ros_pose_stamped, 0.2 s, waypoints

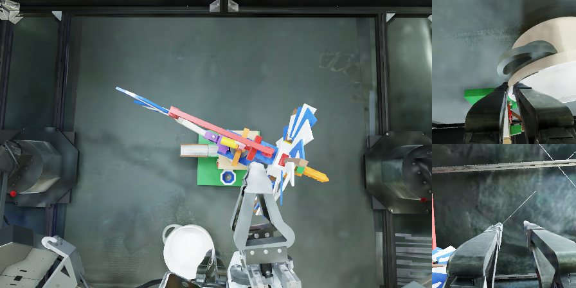R -3 -41 416, 99 13 1, -1 -3 100, 22. L -193 11 69, 50 -3 -86, 7 100 1, 3. Camera 2 -4 694, 9 2 -100, 1 -100 -2
right_pose: {position: {x: -0.0026, y: -0.0405, z: 0.4156}, orientation: {x: 0.471, y: 0.523, z: 0.540, w: 0.461}}
right_gripper: {position: 0.0216}
left_pose: {position: {x: -0.1930, y: 0.0115, z: 0.0695}, orientation: {x: 0.035, y: 0.965, z: -0.004, w: 0.260}}
left_gripper: {position: 0.0032}

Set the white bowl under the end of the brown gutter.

left_pose: {position: {x: -0.1865, y: 0.0189, z: 0.1012}, orientation: {x: 0.053, y: 0.965, z: -0.012, w: 0.257}}
left_gripper: {position: 0.0002}
